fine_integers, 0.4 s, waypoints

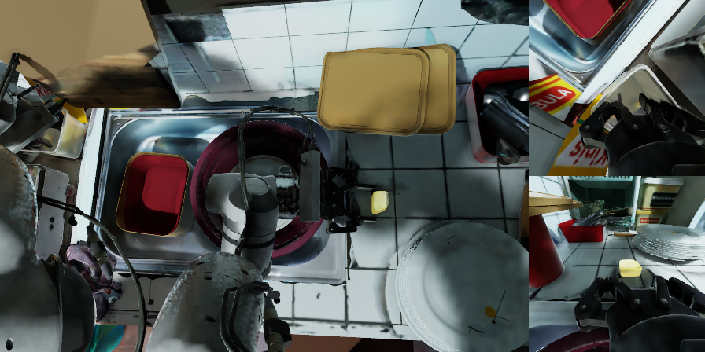R 491 -242 121, -1 -95 -32, -100 1 0, 66. L 645 494 169, -2 2 -100, -65 76 3, 46. Camera 358 -130 916, 24 15 -96, 2 -99 -14
49098,-24183,12107,14361,-14555,10306,6585,64539,49368,16931,10914,-29352,-468,4582

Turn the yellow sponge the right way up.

49251,-23614,12304,14346,-14566,10273,6622,64519,49396,16931,10913,-29351,-472,6243
